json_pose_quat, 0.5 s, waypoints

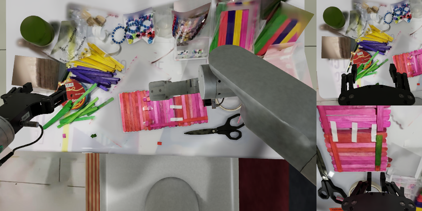R 344 -97 37, 0 0 -100, 100 8 0, 17. L 332 243 233, 46 -7 -88, -8 -100 3, 63. Camera 304 -2 706, 0 4 -100, 0 -100 -4
{"right": {"position": [0.344, -0.097, 0.037], "rotation": [0.003, -0.677, -0.736, -0.001], "gripper": 0.017}, "left": {"position": [0.332, 0.243, 0.233], "rotation": [0.026, 0.970, -0.036, 0.239], "gripper": 0.063}}

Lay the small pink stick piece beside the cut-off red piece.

{"right": {"position": [0.302, -0.225, 0.077], "rotation": [0.001, -0.718, -0.696, -0.001], "gripper": 0.016}, "left": {"position": [0.249, 0.289, 0.104], "rotation": [0.011, 0.996, 0.026, 0.085], "gripper": 0.053}}
